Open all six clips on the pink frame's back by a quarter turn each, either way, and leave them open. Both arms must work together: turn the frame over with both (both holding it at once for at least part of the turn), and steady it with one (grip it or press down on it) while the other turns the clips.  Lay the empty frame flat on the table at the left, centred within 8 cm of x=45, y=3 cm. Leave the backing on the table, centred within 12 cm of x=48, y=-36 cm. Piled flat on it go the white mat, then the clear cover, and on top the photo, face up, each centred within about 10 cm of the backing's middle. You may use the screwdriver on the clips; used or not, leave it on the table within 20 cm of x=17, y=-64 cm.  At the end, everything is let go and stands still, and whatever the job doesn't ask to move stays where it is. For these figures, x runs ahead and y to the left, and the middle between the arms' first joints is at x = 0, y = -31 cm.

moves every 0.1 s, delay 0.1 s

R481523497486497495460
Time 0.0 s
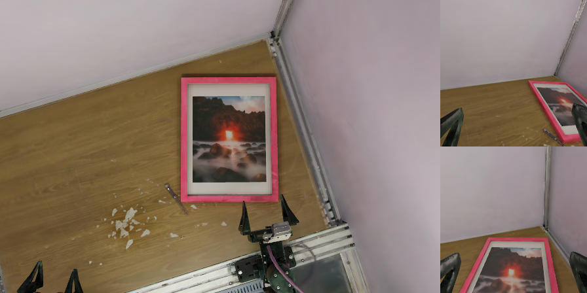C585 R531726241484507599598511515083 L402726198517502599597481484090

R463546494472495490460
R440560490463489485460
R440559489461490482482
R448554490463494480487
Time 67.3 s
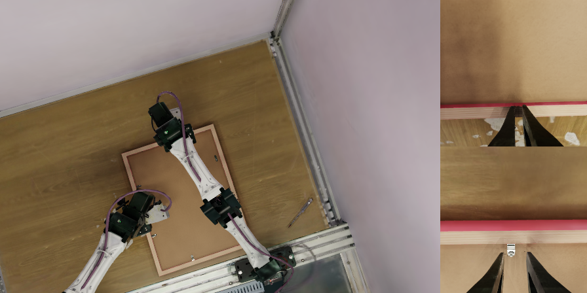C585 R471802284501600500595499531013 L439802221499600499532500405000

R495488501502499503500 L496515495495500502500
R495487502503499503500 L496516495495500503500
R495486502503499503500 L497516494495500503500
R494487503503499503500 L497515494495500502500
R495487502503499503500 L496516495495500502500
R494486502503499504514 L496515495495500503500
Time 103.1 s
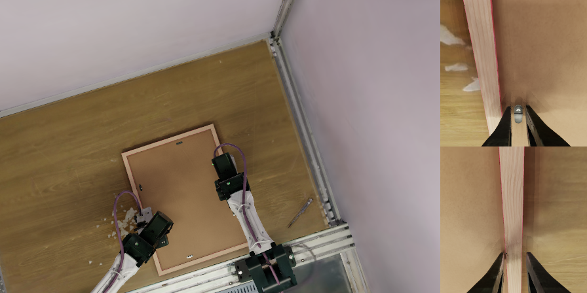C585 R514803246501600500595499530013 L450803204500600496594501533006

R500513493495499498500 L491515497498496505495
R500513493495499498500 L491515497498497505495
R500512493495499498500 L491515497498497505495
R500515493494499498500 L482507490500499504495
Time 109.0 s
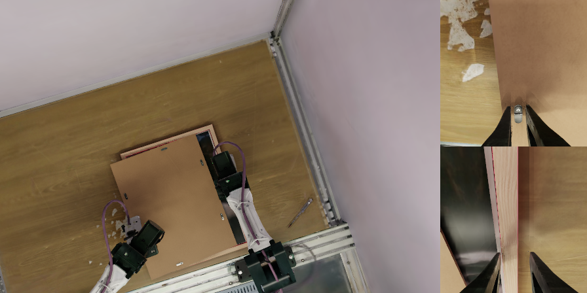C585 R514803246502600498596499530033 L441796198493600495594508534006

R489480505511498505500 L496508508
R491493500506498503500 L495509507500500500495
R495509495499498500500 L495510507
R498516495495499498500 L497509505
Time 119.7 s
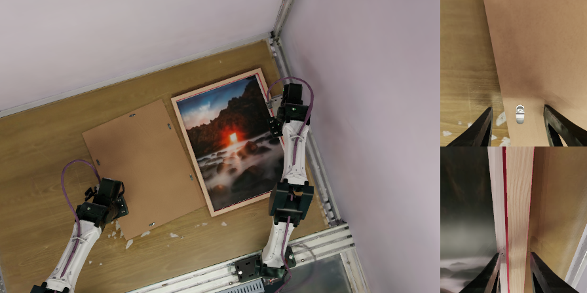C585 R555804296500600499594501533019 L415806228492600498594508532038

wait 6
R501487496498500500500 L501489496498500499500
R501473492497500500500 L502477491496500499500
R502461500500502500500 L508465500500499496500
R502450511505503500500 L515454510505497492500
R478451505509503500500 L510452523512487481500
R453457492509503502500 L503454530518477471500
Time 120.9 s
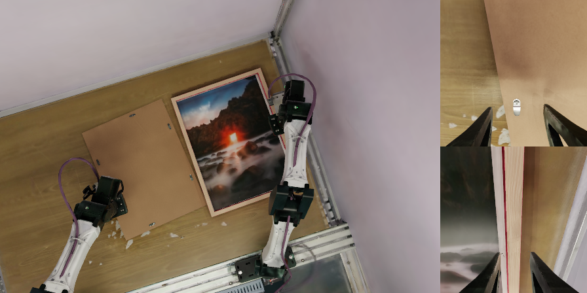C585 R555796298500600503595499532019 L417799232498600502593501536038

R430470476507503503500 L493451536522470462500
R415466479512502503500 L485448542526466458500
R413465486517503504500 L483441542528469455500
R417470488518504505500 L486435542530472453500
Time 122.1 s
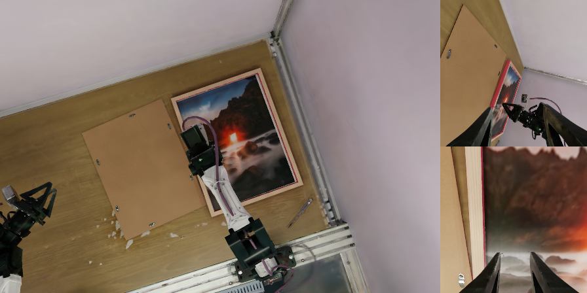C585 R486798273492597521593499537019 L380750244548532582505406534038

R475490504513504507500 L489420432532517490500
R485482509512504506500 L491434424528516496500
R490473515511504506500 L502456442519514499500
R493474512509503505500 L511472463512513501500
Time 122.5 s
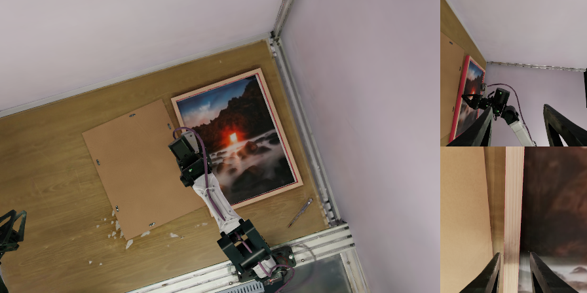C585 R481802272490596527593500536019 L370731225552503585497400506038

R495475509508502504500 L517482483507513502500
R496476507507502504500 L516491490503511501500
R496476507507502504500 L513494492502508501500
R496476506507502503500 L511496494501506500500
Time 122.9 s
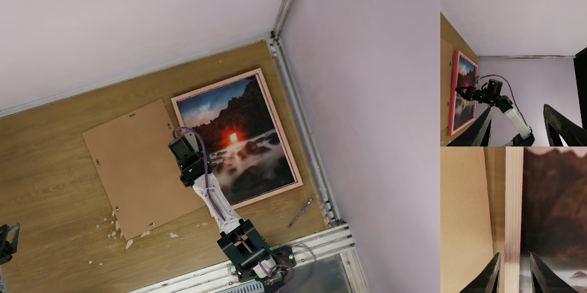C585 R480802272489596527594500535019 L371728223557501582498400502038

R496475507507501503500 L510496494501506500500
R496475507507501503500 L510496494501506500500
R495475507507501504500 L510497495501506500500
R495475507507501504500 L510498495500505500500
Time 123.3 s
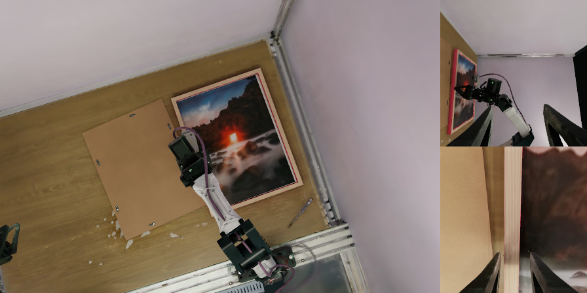C585 R481802272490596527594500535019 L372728223557500582498400501038

R495475506507501504500 L509499495500505500500
R496475506506501503500 L509499495500505500500
R496475506506501503500 L509499495500505500500
R496474506506501503500 L509499495500505500500
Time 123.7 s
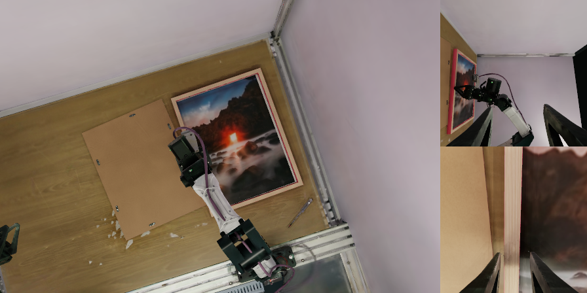C585 R480802273489596528594500535019 L372728223557500582498400502038

R496474506506501503500 L509499495500505500500
R496474506506501503500 L509499495500505500500
R496474506506501503500 L509499495500505500500
R496474506506501503500 L508499496500504500500
R496476506506501503500 L507499496500503500500
R496481505505501503500 L505499497
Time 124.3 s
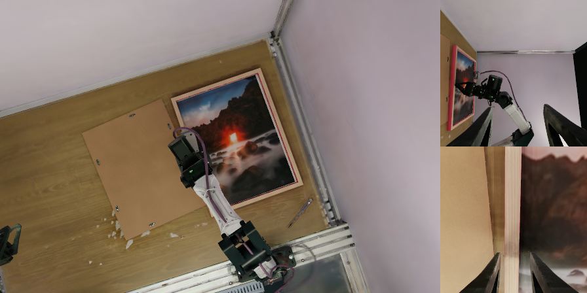C585 R480798273488594531594501535019 L373728222560500580498400502038

R496490503503501502500 L503499498
R497497502 L503499498
R497499502 L503499498
R497499502 L503499498
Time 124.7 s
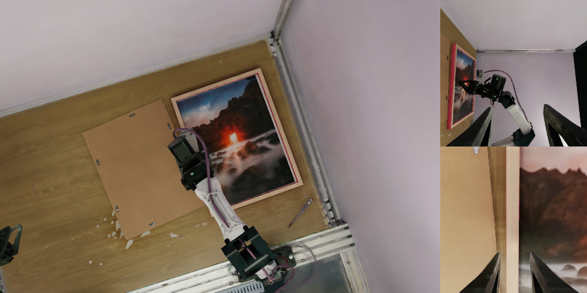C585 R480796274487594532594501534019 L373728222560500580498400502038

R497499502 L503499498
R497513501498501498514 L503499498
R497528499494501496514 L502499499
R497530499494501495509
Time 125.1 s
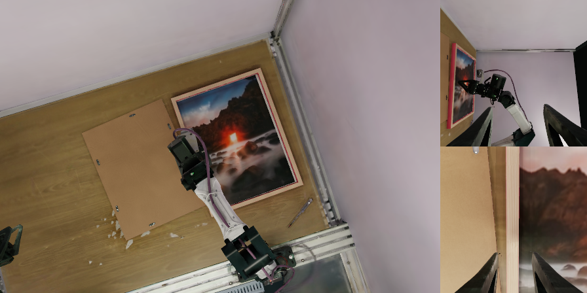C585 R480796274487594533594501533032 L374727222560500580498400502038

R498532499493501495500
R501527498494501496500
R501520499496501497500
R500516500497500498500
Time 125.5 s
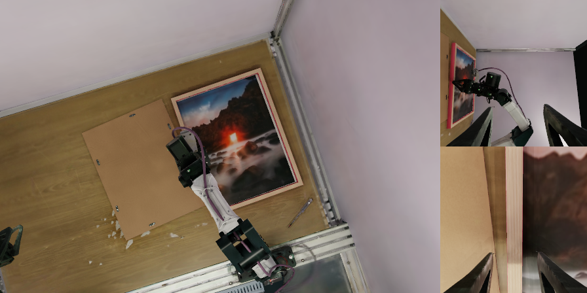C585 R480802273490595528595500533032 L374727222560500580498400501038

R500517500497500497500
R500517500497500497500
R500516500497500497500
R500514500497500498500
R499513500497500498500
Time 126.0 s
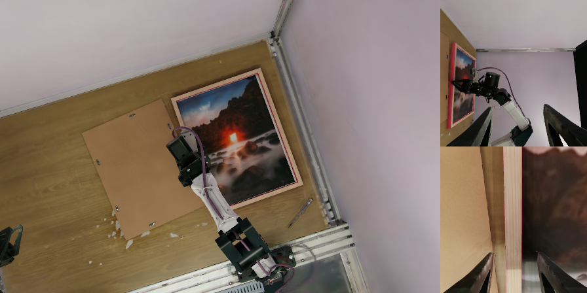C585 R480803273491596528595499532032 L374727222560500580498400502038

R499513500497500498500
R499513500497500498500
R499513500497500498500
R500513500497500498500
R500512499497500498500
R500509498
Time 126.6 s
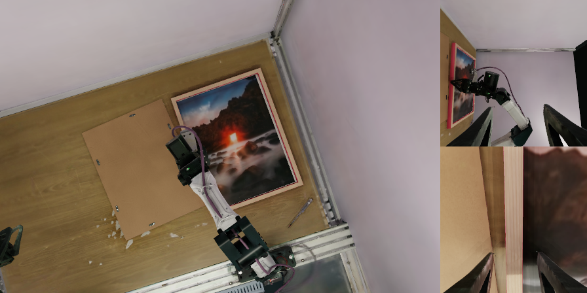C585 R480804273492596527595499532032 L374727222560500580498400501038

R500509498
R501511498
R501513497497500498500
R501513498497500498500
R501513498497500498500
R501513498497500498500
R501513498497500498500
R501513497497500498500
R501513497
R501512497
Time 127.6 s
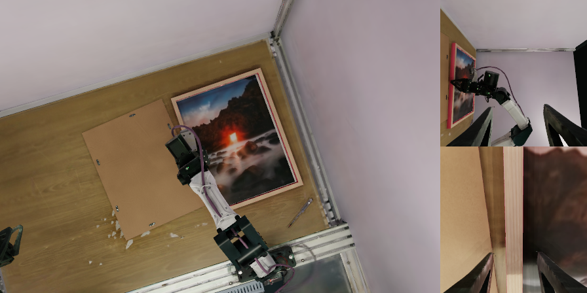C585 R480804273493596527595498532032 L374727222560500580498400501038

R501512497
R501512497
R501512497497500499468
R501512497498500499468
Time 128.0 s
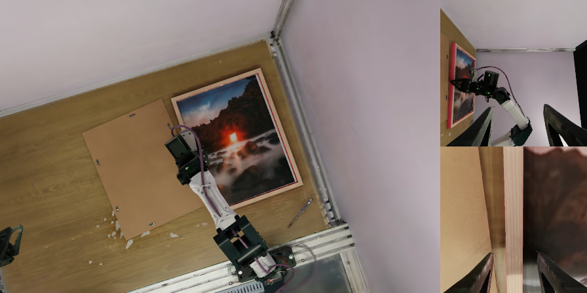C585 R480804274494596528595497532020 L374727222561500580498400501038

R500512496497499500481
R502513495497500500489
R502513495497500500488
R502513495497500500488
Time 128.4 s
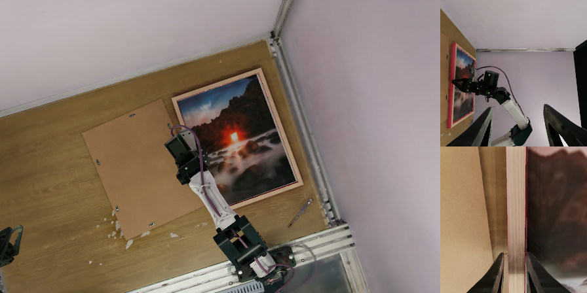C585 R479804274493596528595498532013 L374727222561500580498400502038

R502513495497500500490
R502513495497500500490
R500497494496499504490
R498481494495499509490
R498464493493499515490
R495446491490498521490
R495422492489498527490
R494402494490499533490
R493393493491498536490
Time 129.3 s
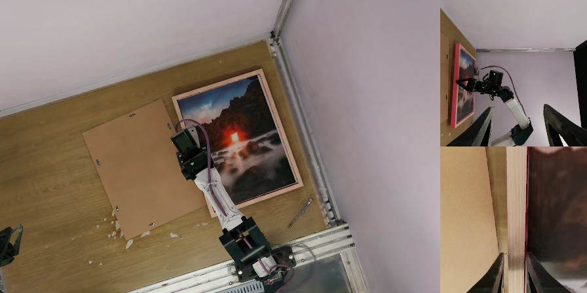C585 R480793274478596518594516531013 L374727222561500580498400502038

R493393490491497536490
R490396489492496537490
R489399486492495537490
R489402483492495537490
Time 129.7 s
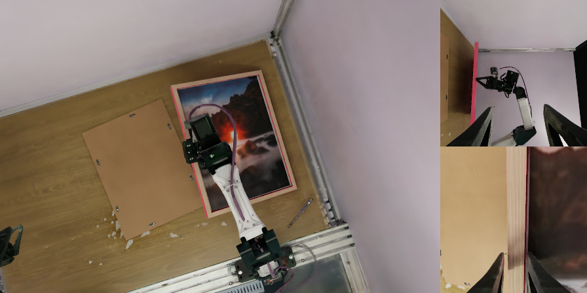C585 R480770277452587512586544524013 L374727222561500580498400502038

R488402480492494538490
R489402480492495538490
R491402482492495538490
R491404484493496538490
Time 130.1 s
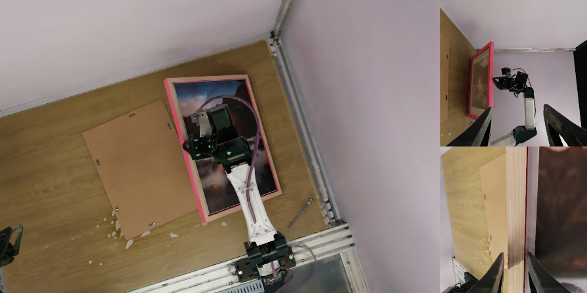C585 R478748275428570504569570519013 L374727222561500580498400502038

R492408487494496537490
R492413489494497537490
R490414490495497537490
R479415483495497536490
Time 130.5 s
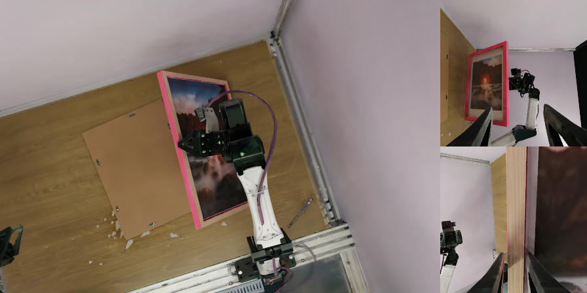C585 R477731275413549501549587510013 L374727222561500580498400502038

R470413476498496535490
R454417463503496532490
R442413450508494530490
R432417443509493527490
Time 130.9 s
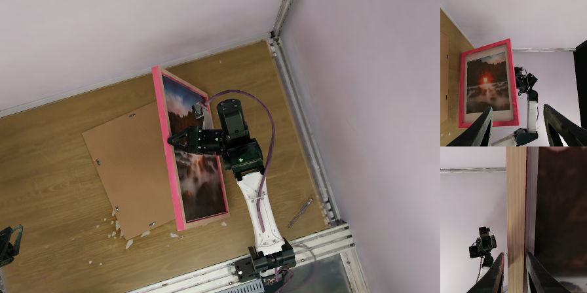C585 R463722271404529501529596497013 L374727222561500580498400502038

R430422446511494524490
R434432455511497520490
R439441462511501518490
R441445466511503516490
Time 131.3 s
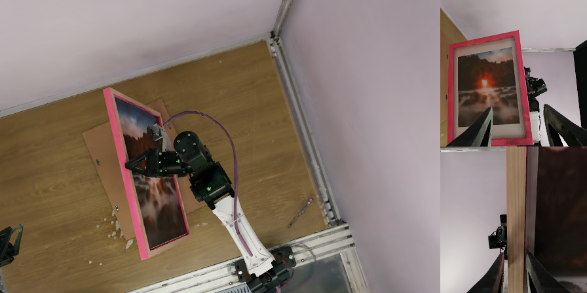C585 R442715258402519495520598497013 L374727222561500580498400502038

R440449468510503515490
R438452471510503514490
R436452475509503514490
R436448477510503515490
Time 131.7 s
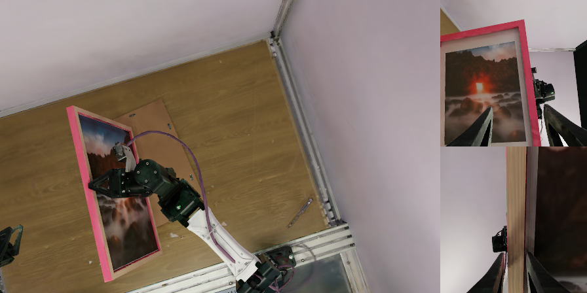C585 R420715246402519494519598496013 L374727222561500580498400502038

R438442476510503517490
R441437475511502520490
R445435475511502521490
R460443480511501521490
